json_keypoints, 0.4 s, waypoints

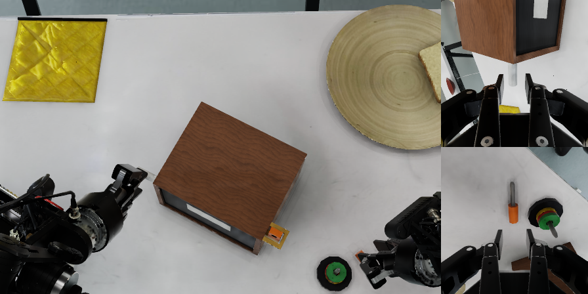R 296 -257 61, 26 33 -91, -57 81 14, 35. L 405 130 146, 61 -35 -71, -61 36 -71, 31. Camera 101 5 1175, 33 -1 -94, -3 -100 0
{"right": {"points": [265.5, -296.9, 170.1, 312.0, -278.8, 57.6, 280.9, -234.7, 65.0]}, "left": {"points": [331.9, 172.9, 230.8, 390.1, 139.5, 128.0, 420.8, 121.1, 164.0]}}

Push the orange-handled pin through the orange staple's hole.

{"right": {"points": [270.3, -289.6, 129.1, 316.8, -271.1, 16.8, 286.1, -227.0, 24.4]}, "left": {"points": [331.7, 172.6, 230.1, 389.4, 139.6, 126.9, 420.8, 120.8, 163.4]}}
